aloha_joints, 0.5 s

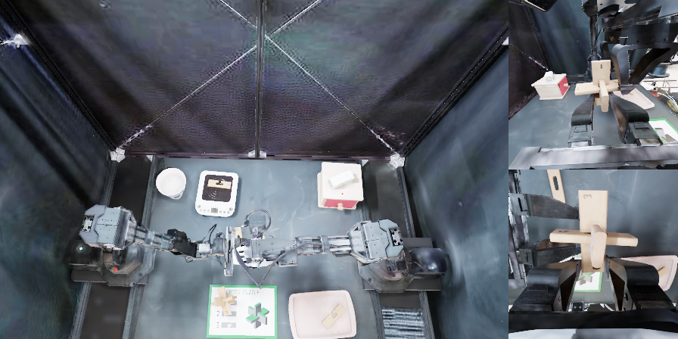R joints 5 22 -26 -4 98 91, -37 -18 210, 7 -8 -99, 7 -99 9, 27. L joints -1 10 51 -1 -62 1, -3 -12 183, -1 -100 2, -100 1 -2, 28. Camera -222 7 1257, 43 0 -90, 2 -100 1
[-0.009, 0.172, 0.882, -0.015, -1.079, 0.020, 0.43, 0.083, 0.379, -0.448, -0.065, 1.705, 1.596, 0.41]

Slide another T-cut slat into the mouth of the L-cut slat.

[0.005, 0.150, 0.942, 0.005, -1.118, 0.017, 0.68, 0.078, 0.375, -0.445, -0.071, 1.699, 1.603, 0.00]
